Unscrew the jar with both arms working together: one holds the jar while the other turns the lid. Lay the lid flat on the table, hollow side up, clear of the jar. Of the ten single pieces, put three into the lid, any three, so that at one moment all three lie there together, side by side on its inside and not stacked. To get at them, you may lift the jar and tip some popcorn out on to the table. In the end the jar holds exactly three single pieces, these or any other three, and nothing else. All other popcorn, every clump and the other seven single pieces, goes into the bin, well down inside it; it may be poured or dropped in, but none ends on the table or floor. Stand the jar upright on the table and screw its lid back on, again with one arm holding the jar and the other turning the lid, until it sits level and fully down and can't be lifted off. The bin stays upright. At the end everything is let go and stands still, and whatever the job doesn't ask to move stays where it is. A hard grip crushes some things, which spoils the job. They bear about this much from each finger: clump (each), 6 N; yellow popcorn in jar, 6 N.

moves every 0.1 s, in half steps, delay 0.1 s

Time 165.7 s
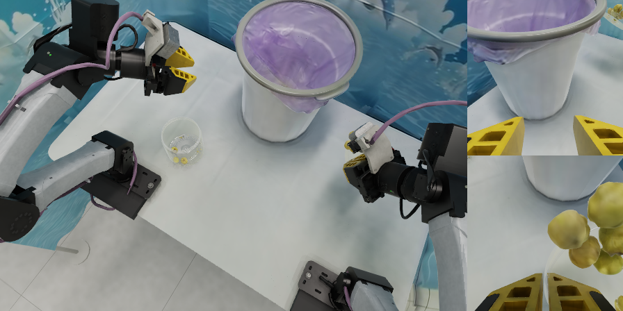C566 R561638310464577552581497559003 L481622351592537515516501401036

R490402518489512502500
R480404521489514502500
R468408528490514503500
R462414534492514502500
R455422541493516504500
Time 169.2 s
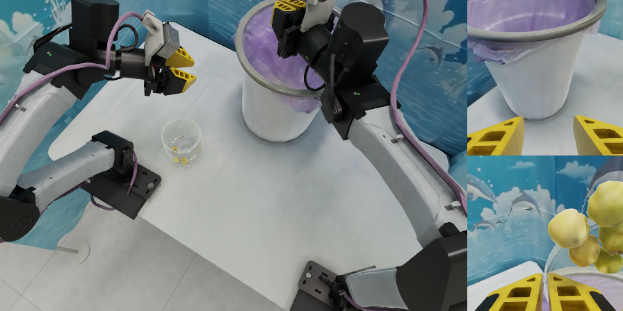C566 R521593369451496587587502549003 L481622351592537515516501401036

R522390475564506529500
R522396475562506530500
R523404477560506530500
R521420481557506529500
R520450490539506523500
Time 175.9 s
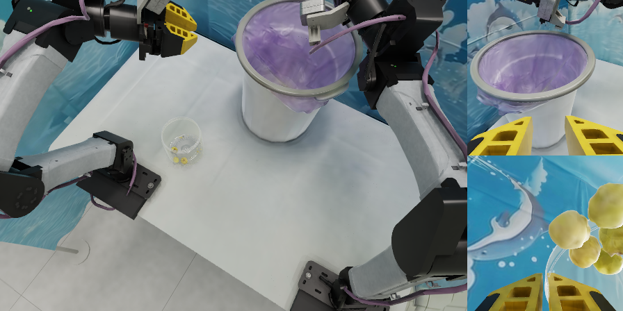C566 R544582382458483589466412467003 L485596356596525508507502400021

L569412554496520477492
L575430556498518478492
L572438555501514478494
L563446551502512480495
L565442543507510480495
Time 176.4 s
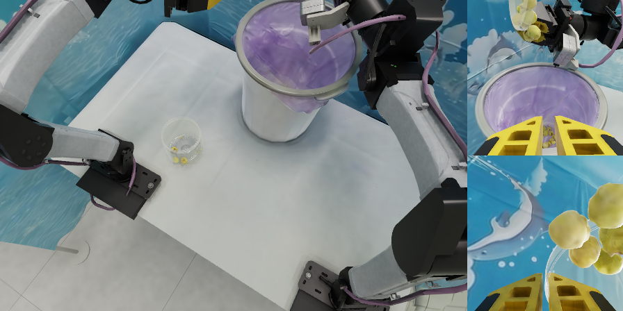C566 R544582382458483589466412467003 L499587369599516497497496400005

L567446539507510480495
L567458535506508483500
L547468528506504487500
L542474519506502490500
L538480510505498492506
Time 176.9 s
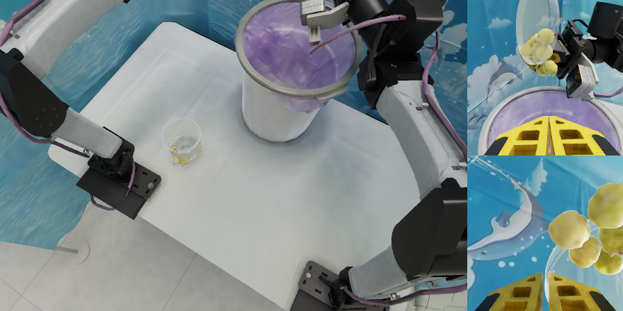C566 R544582382458483589466412467003 L510583375599508491491497400000

L542484508506498494500
L537492511502496496500
L528494516502494496500
L523494514501494497500
L522494513503494498500
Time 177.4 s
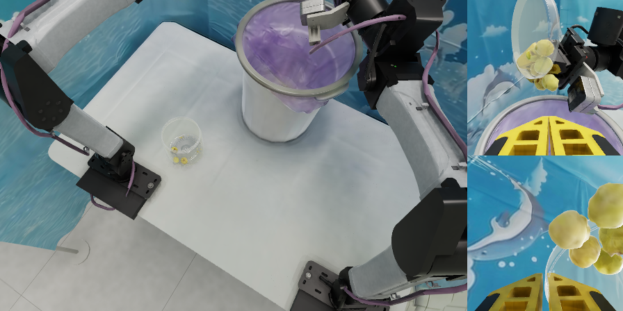C566 R544582382458483589466412467003 L516582374599507489489498401000

L523496512503494498500
L523496512503494498500
L523496512502494499500
L519496512502494499500
L514494512502494499500
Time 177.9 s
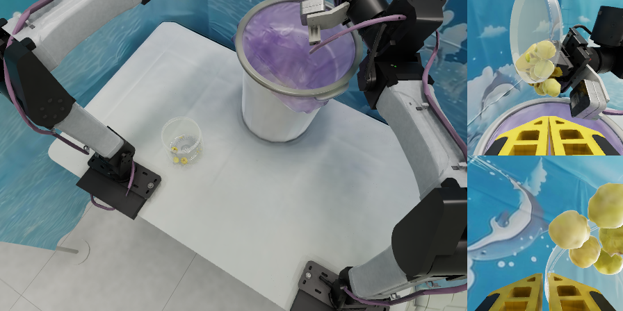C566 R544582382458483589466412467003 L520582374599507489489499401000

L509494511
L507494512
L507494512
L506494510
L505496509
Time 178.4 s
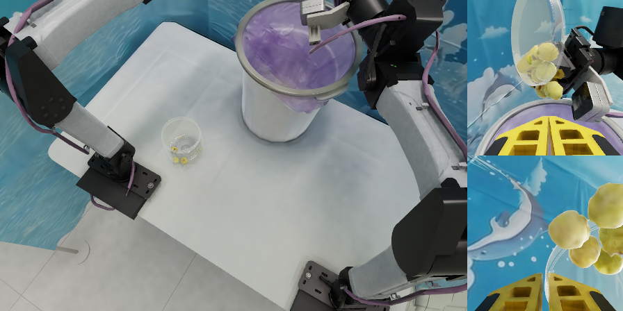C566 R544582382458483589466412467003 L520582375599507490490499400000

L503498505
L502498503
hold
hold
hold
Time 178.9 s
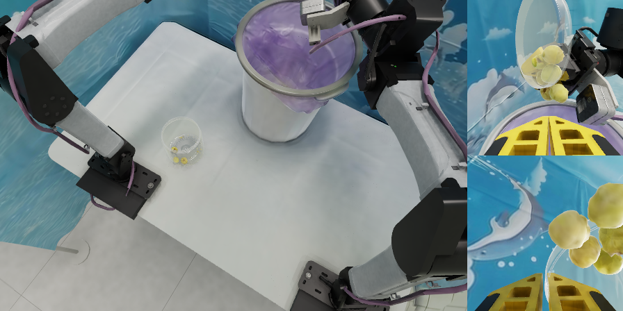C566 R544582382458483589466412467003 L521582375599506491491500400000

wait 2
R500500500499500498490 L510504501500502500490
L520508502
L528512504
L531514505
R500504500 L529510506
R500504500 L529504506
R500504500 L529500506
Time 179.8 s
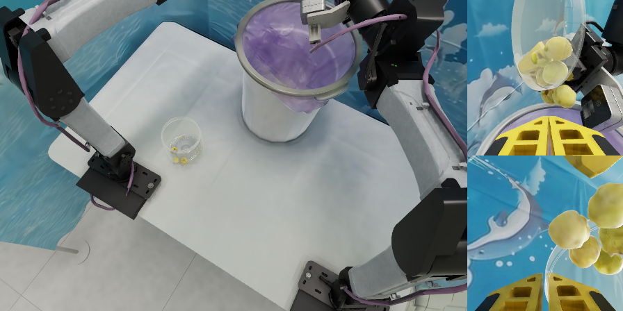C566 R544582382458483589466412467003 L527585376599507490490499401000

L529498506
L520500507
L513500502
L505502497
L505500492
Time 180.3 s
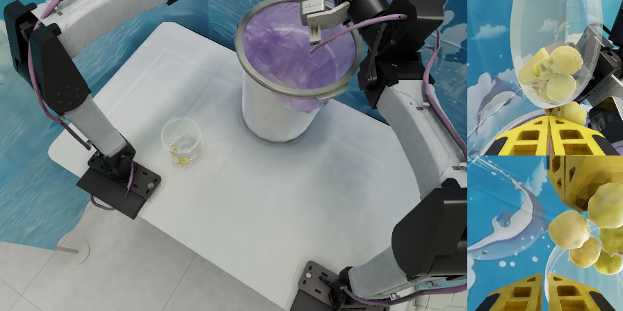C566 R544582383458484589466412468003 L531585376599507490490499400000

L504502491
L502502492
L502504492
L501506490
L500506488
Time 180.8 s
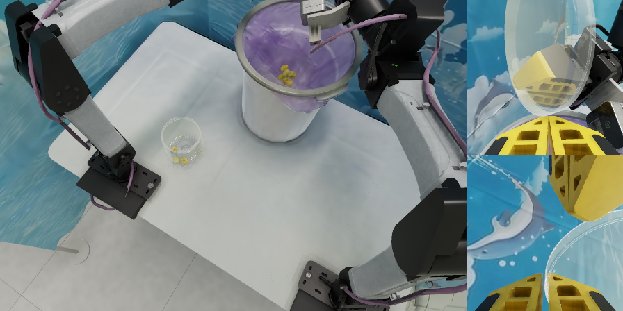C566 R544582383458484589465412468003 L533585375599506491491500400000

R496498498 L501506486
R495500499 L500508484
R496500498 L498508485
L495506487
L493504492
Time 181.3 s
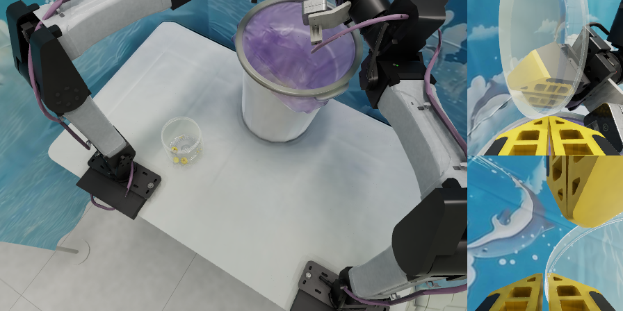C566 R544582383458484589465412468003 L534585373599507491491500400000

L491502493
L491502493
L491504493
L491502493
L492498495
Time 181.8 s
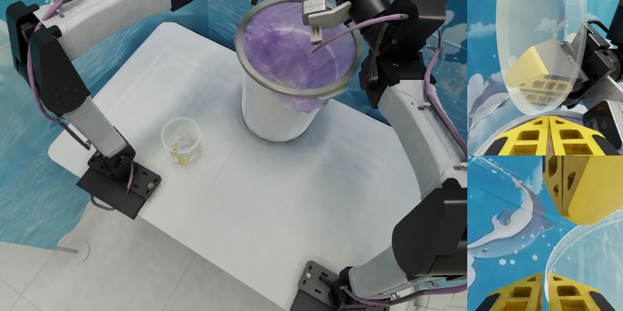C566 R544582383458484589465412468003 L534586373599507491491499400000

L495494496
L497496499
hold
L501504502
L501504502
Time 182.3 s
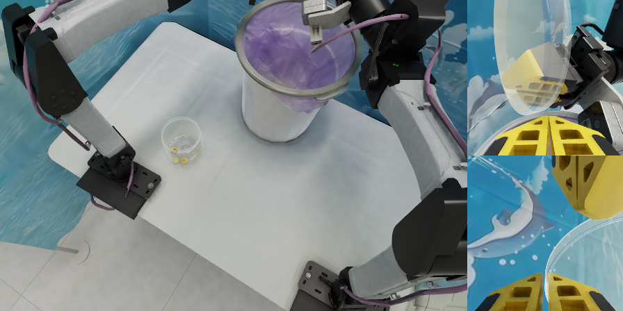C566 R544582383458484589465412468003 L533585372599506491491500400000

L501504502
L501504502
L501504502
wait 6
R500496500501500502505 L479506503500498500540
L456508505500498500540
L431508497500502500540
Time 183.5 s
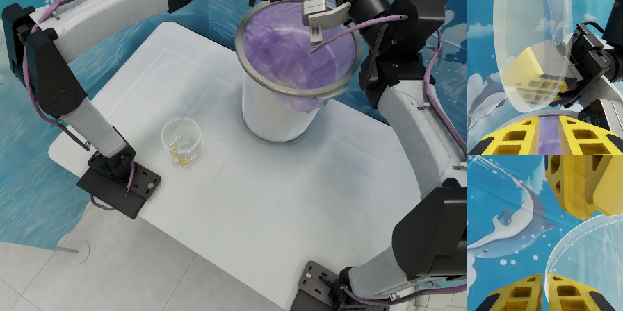C566 R544582383458484589465412468003 L532588373599508491491498400039

L411492490504504495540
R491496489489498513500 L410488463506512494540
R484492477479494524500 L421494438506518494529
R485492479479494524500 L450496444505518497512
R479490473475492529500 L452502443503518498505
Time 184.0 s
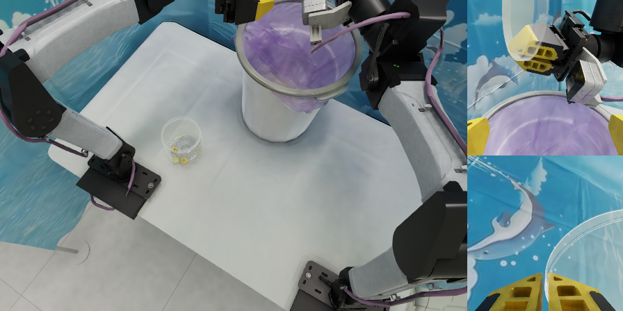C566 R543580380457484589472409470003 L516588368599506490490499401093

R476498472469490535500 L447508446504516500500
R482508481471492529500 L455514455503514501500
R480506477467492531500 L448508447503516501500
R478506476465490535500 L445510442503518501500
R482508481470492527500 L455514455499514503500
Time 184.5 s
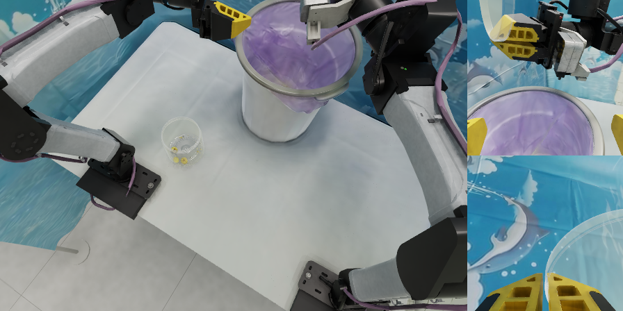C566 R540578375455489589489402482003 L507589360599505484483501401094

R480502477467492531500 L451516445500516500500
R475498473465490535500 L448518440500518500500
R478496478471492529500 L456520454498514501500
R476488472473490532500 L456520445498518501500
R476482468470490536500 L456528438498520501500
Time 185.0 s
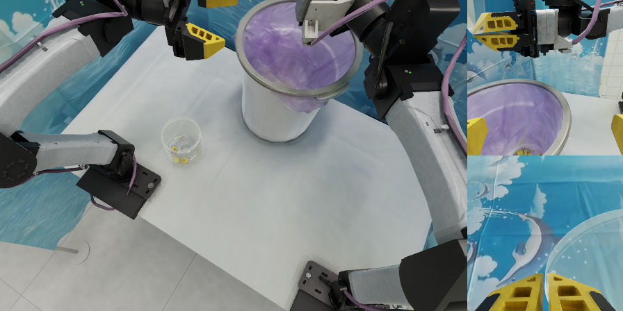C566 R537579371453496588507400499003 L498591351597504477477503403094

R479484473476492530500 L464532452497518502500
R475482466474490531500 L467538445497520499500
R475484461472488535500 L471544440496522498500
R479486468475490529500 L479540452496518498500
R475488461473490532500 L485538448499520494500
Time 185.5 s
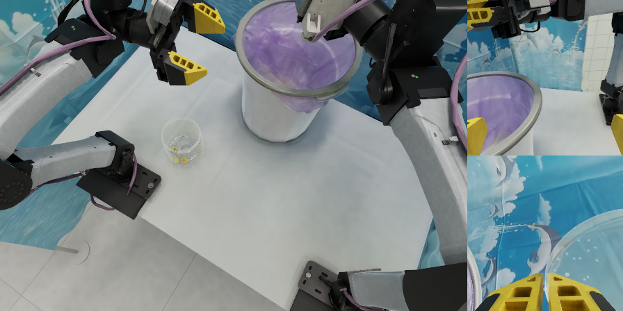C566 R534577366450499587525404513003 L492600340595504469469500405094

R473492458469488535500 L492540447499522491500
R475496466473490530500 L495534456499520494500
R475500459470488532500 L501536455498522492500
R473508455465488535500 L508536455500522488500
R477516465470490527500 L507534461499518491500
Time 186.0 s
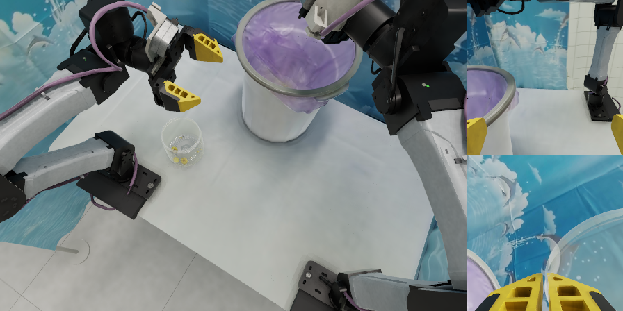C566 R531574359446500584541412526003 L491610332591499459459499409094

R475520459467490531500 L507534461501518490500
R473526455463488536500 L510530462503516486500
R477528465468490528500 L510532466501514490500
R477522458467490531500 L513538467499514491500
R476520452465488535500 L516536467501512486500
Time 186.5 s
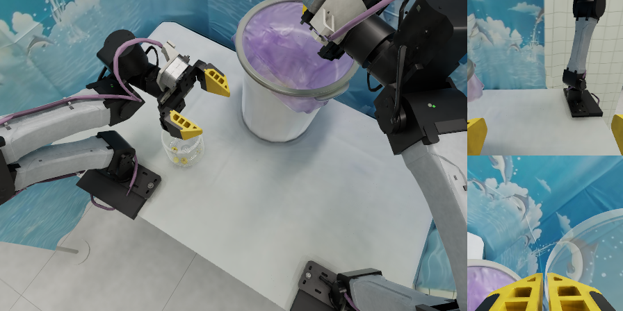C566 R528575351442501582554425539003 L493620324585495447447498415094

R478524459468490528500 L512530474500510488500
R475522454467490531500 L507512489501502490500
R473522451462488534500 L503482501506496487500
R471530443458488539500 L500476500507496489500
R472526437456486543500 L502488503503496493500
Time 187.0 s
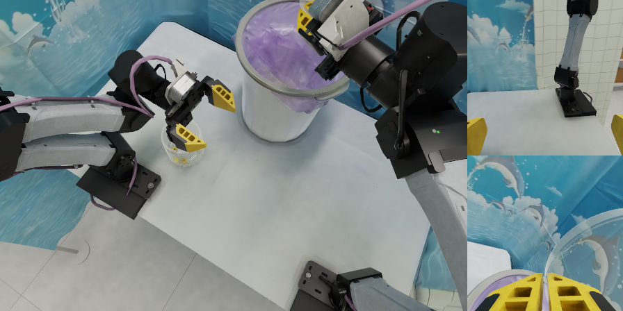C566 R524577341438503578564445553003 L494625321582492443443499418094

R471526436454486544500 L503494505
R472526437454486544500 L503496505
R470528441454488544500 L502500503
R472532445452488545500
R473534451451488543500
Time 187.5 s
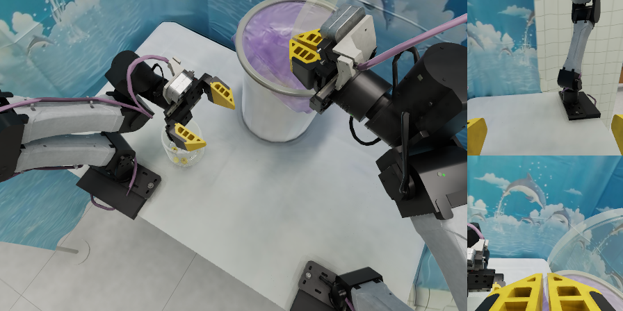C566 R519579327431502572570476567003 L494624321583491444444501417094

R476536456451490543500
R476536460452490540500
R476538463452490540500
R479536468452492540500
R479536473452494540500
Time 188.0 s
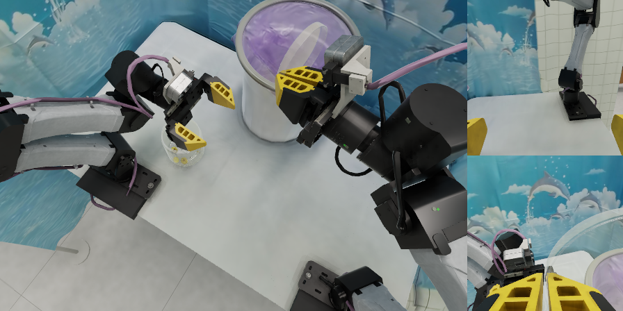C566 R515585317425503567566512574003 L494624321583491444444501417094

R480536477454494539500
R482536481453494538500
R483538482454494537500
R481538483454494537500
R480538482455492538500
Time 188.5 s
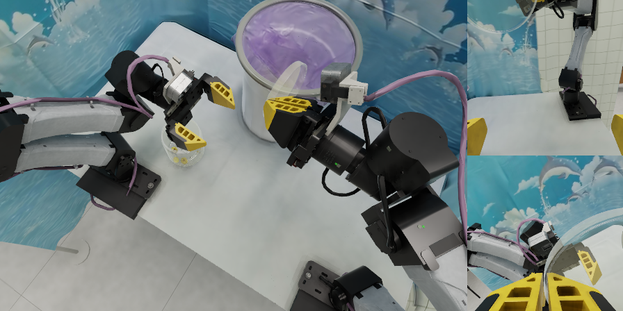C566 R512594312422505562557546568003 L494624321583491444444501417094

R481536483455492538500
R482530485459492536500
R482524485464492533500
R485518486470494527500
R487508489479494519500
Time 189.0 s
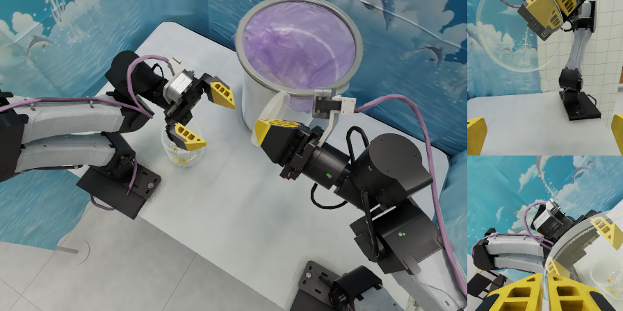C566 R509602308419505559544572554003 L494624321583491444444501417094

R489504493482496517500
R489506493486496515500
R488512491483494515500
R488514491483494515500
R489512493483494515500
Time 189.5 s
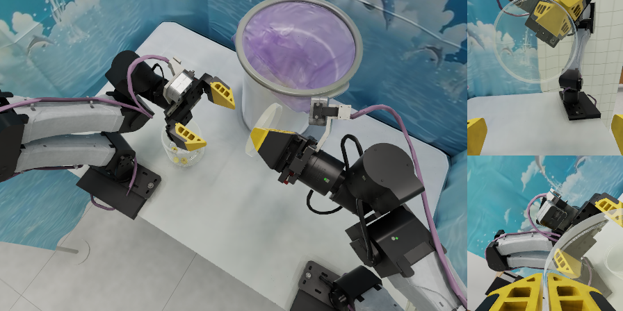C566 R508604307418504557536581546003 L494624321583491444444501417094

R489510493488496512500
R491504496492496507500
R493498497496496505500
R495496499
R495498499
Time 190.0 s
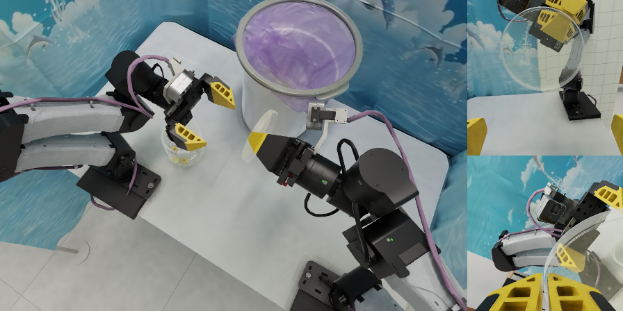C566 R507605306417503556531585542003 L494624321583491444444501417094

R496498500
R496500500
R496500500
R496502500
hold
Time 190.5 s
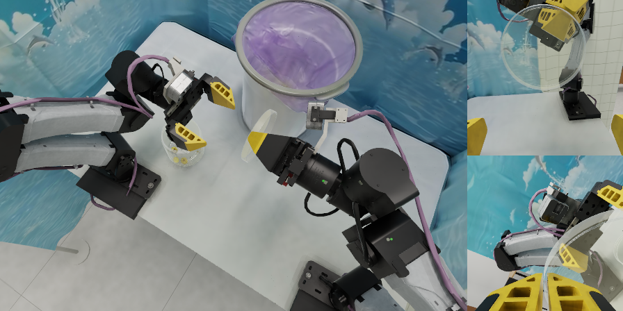C566 R507605306417502556530586542003 L494624321583491444444501417094

hold
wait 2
L526504485
L552508469
L565508464500496500500
L575502477502488496500
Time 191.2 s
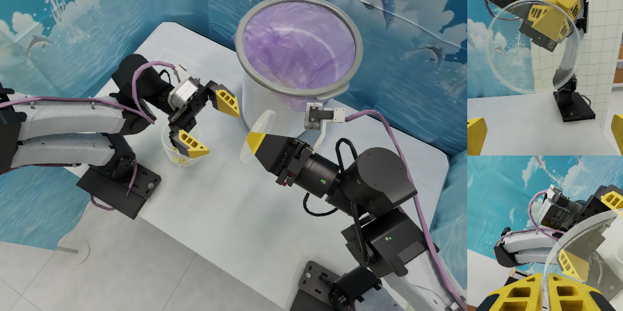C566 R507605306417503555530586542003 L499626315579491440439498421094

L572496488503484493500
L567492491505484492500
L548482499506486490500
L539472500506488487500
L534470498506490487500
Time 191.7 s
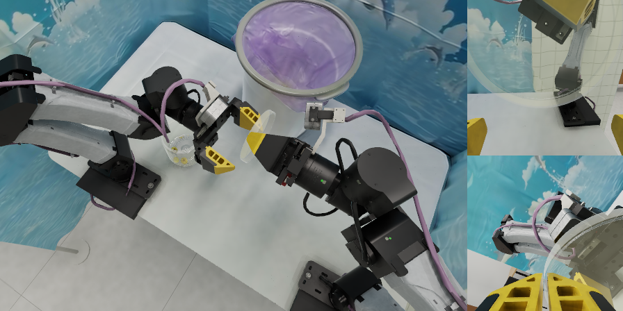C566 R507605306417503555530586542003 L509630311582494443443495418094

L529468494506492487500
L522464498505494488500
L515460502506494490500
L511456503505496492500
L505456501503498493500
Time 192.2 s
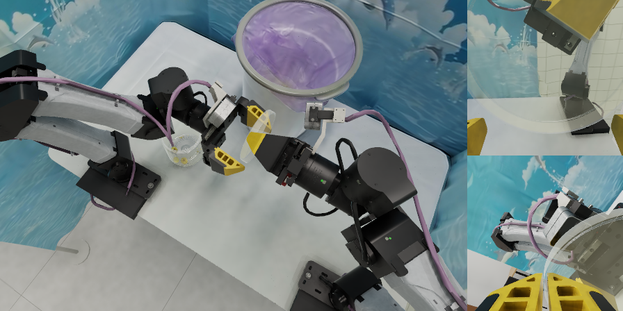C566 R507605306417503555530586542003 L513627310583493445445497417094

L503462501503498493500
L503474501503498493500
L503478501503498493500
L503478501503498493500
L503476501504498491500
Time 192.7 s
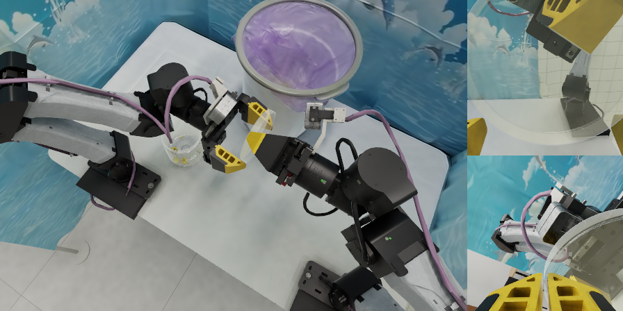C566 R507605306417502555530586542003 L513625310584493446445496416094

L503474501504500491500
L503474501504500491500
L503478501502500492500
L501484502501498495500
R499506498 L500490500
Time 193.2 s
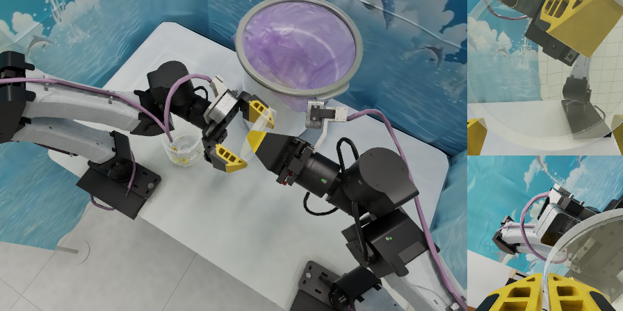C566 R507604306417501556530585543003 L513623310583492445445498417094

R499506498 L501492502
R499508498 L501496502
R500508500
R500508500
R499508498
R500508500
R500508500
R500508500 L501498502501500497495
R499506498 L501498502501500497495
R499506498 L501498502501500497492
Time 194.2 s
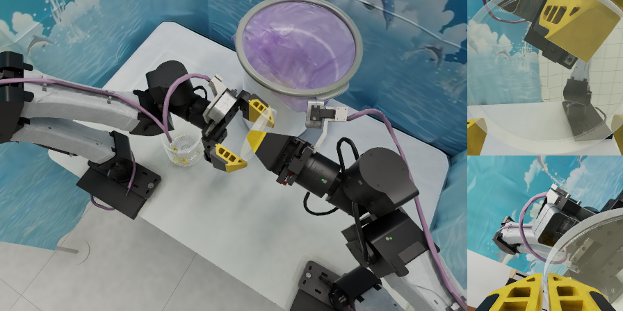C566 R507604306417501556530585543003 L513622310583492446445499416093

R500506500 L501498502501500497495
R500506500 L501498502501500497495
R500506500 L500498500500500500505
R499506498
R499506498
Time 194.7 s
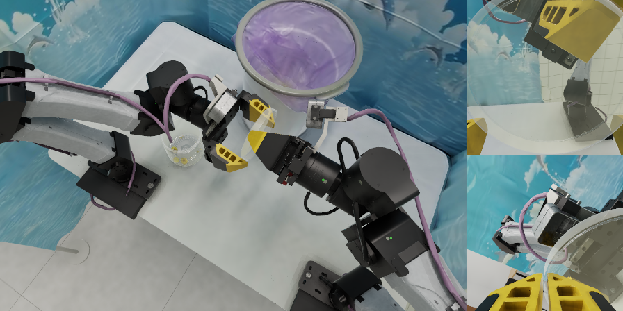C566 R507604306417501556530585543003 L513622310583491446445500416093

R499506498
R499506498
R499506498
R499506498
R499506498
R499506498
R500506500
R500506500
R500506500
R500506500
R500506500
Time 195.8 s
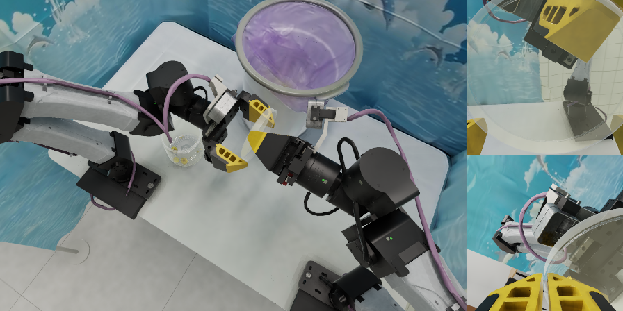C566 R507604306417502555530585543003 L513622310584492446445499416093

R500504500
R514504489499500498540
R530504480499500498540
R546512475508500493540
R556502476523498491540 L499520498
R539496488525500492540 L499524498499502505500
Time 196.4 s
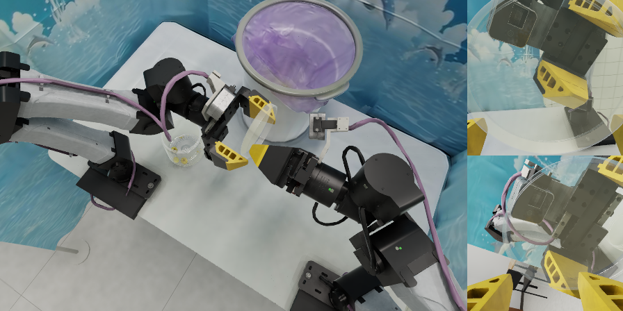C566 R512611301415509552533586538068 L513619310583489446446502416093

R519484496525498495526 L499524498499502505500
R503492505532494488511 L485530506498494520500
R499512514539492479500 L470534513497486534500
R498530520545490471500 L457532521496478544500
R498536524550488466500 L454536528496472551500
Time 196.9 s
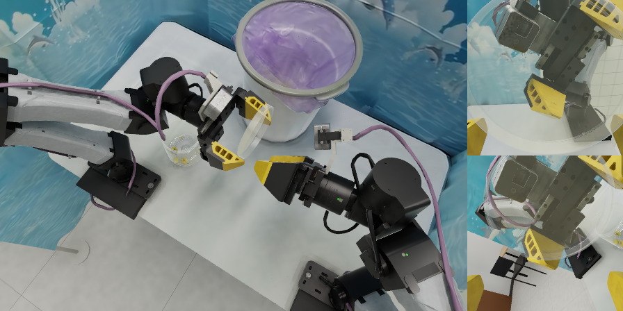C566 R513618299413516546539580545094 L509619310586494449449498414093

R499534526553486464500 L461548532494470560500
R499534526556486465500 L462556534493470562500
R499536526557486464500 L459562533494470564500
R499538526557484464500 L454560532494470564500
R500538531557484464500 L448554531495470561500
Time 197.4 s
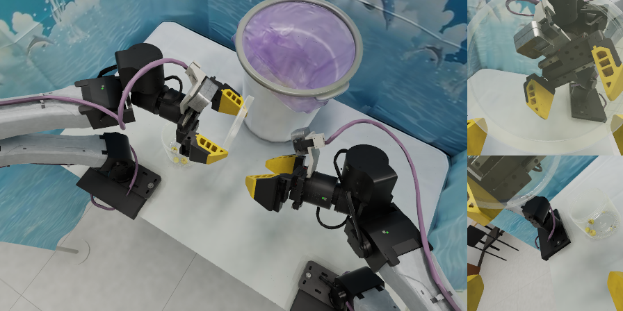C566 R512633300412531537548562562094 L501620315592517464467484407093

R498538532557484464500 L444552531495470561500
R494544534557484464500 L441550530495470559500
R495548538557484464500 L437546528497470558500
R483548550559488470500 L441542526497474553500
R474546562561490478500 L443538522496476549500
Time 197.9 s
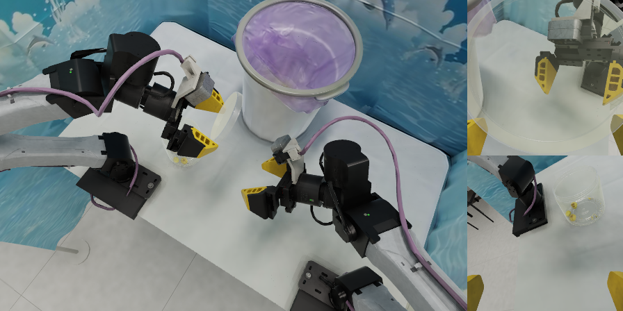C566 R511648301416545529548540578094 L493625320588544480491475404093

R469534570562494487500 L450536518496478544500
R463516583564498499500 L454538516497480541500
R454500595567500511500 L455536518496480540500
R447494599569502517500 L456532517496480537500
R442486602568504525500 L457528514496482537500
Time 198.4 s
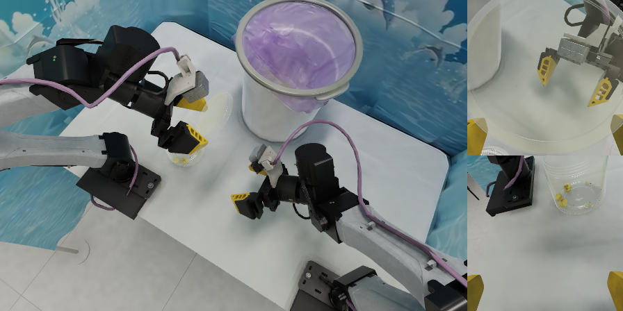C566 R504667307416547528544527586094 L486629323578562490509473404093

R439474604569506534500 L457528514496480537500
R438462607569508538500 L456530512496480537500
R435456606567510542500 L456532512495480538500
R433444610569510545500 L455532510495482538500
R433438610570510547500 L457532509496482537500
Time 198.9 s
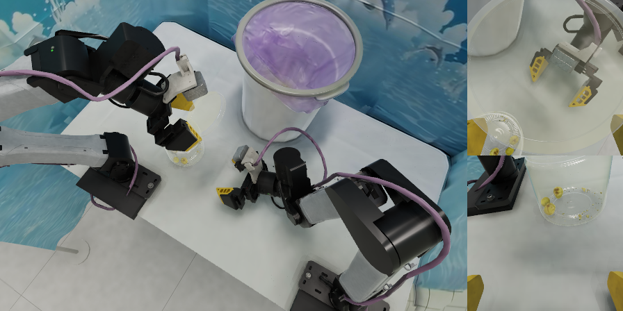C566 R493680318412534532540518590094 L480633326565576497526475407093

R453426586559510540500 L452536513497478541500
R475416559549510531500 L447540513496476544500
R491410540540510525500 L444542515496474549500
R495422535533510520500 L439544515495472550500
R496432533529510518500 L438544516496472551500
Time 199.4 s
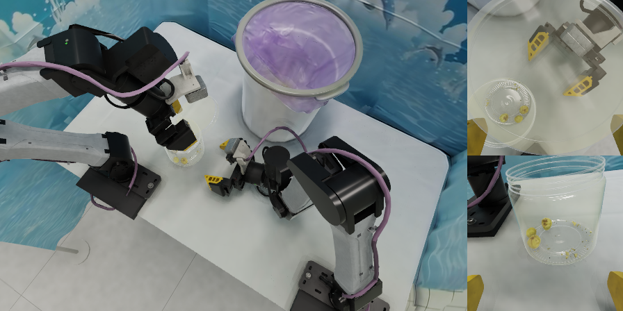C566 R488679325409520536538509592094 L474641329545589503544480412093

R498438532527510514500 L436542515496472551500
R497444527524510513500 L436540515496472551500
R500454519521508511500 L435538516496472551500
R500464512515504510500 L446526511497478539500
R500472507511502507500 L455528506499484529500
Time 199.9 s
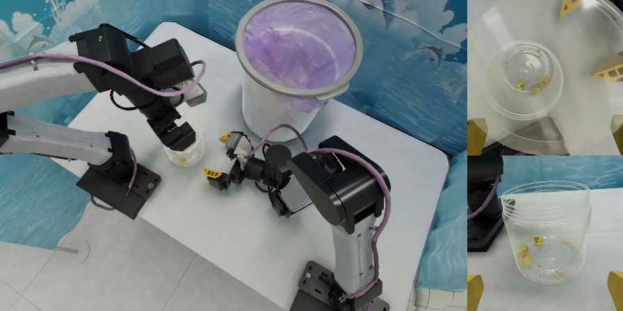C566 R487674329410513541542504591094 L468649332519598505561492421093

R499482503508500505500 L462530502501490521500
R500490500 L463536501500492519500
L468536501499494517500
L475528501499494514500
L478524502500494512500
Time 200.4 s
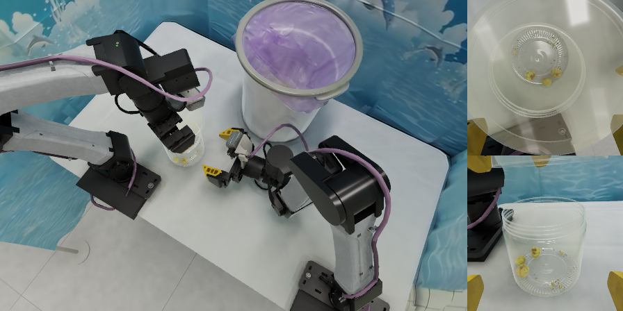C566 R487671329409509542542501591094 L465654333511599505564496423093

L478524502500494512500
L477526500498496513500
L475526501498496513500
L477520500498496513500
L478514499498498513500
